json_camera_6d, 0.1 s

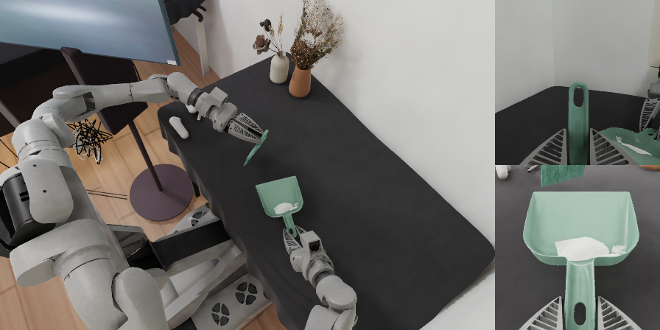R 143 216 1116, -24 -35 90, 96 -24 17, 29. L 38 -93 1144, 84 53 -12, -52 72 -45, 19. Camera 1113, 0 -53 -85
{"right": {"position": [0.143, 0.216, 1.116], "rotation": [-0.159, -0.905, -0.394, 0.957, -0.240, 0.166], "gripper": 0.029}, "left": {"position": [0.038, -0.093, 1.144], "rotation": [0.159, -0.441, -0.884, -0.523, 0.721, -0.454], "gripper": 0.019}}

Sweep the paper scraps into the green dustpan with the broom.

{"right": {"position": [0.146, 0.219, 1.112], "rotation": [-0.162, -0.908, -0.386, 0.958, -0.239, 0.159], "gripper": 0.000}, "left": {"position": [0.038, -0.093, 1.144], "rotation": [0.160, -0.440, -0.884, -0.524, 0.721, -0.454], "gripper": 0.000}}
